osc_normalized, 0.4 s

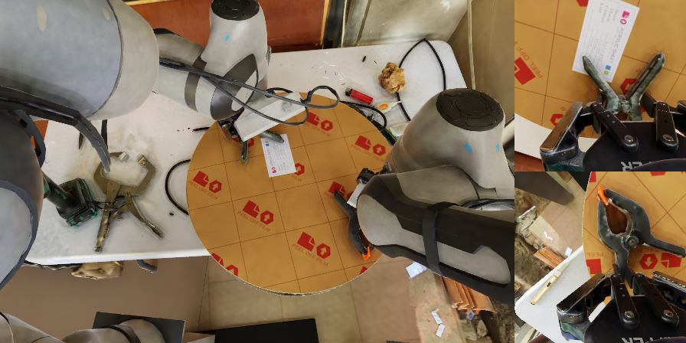R 330 -181 104, 0 0 -100, 50 87 0, 16. L 496 104 96, 1 0 -100, -58 82 0, 63. Camera 93 21 763, 41 8 -91, 9 -100 -5

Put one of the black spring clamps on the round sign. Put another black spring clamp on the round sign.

[-0.003, -0.002, 0.000, -0.007, -0.006, -0.002, 0.18, 0.000, 0.000, 0.000, 0.000, 0.000, 0.000, -0.75]
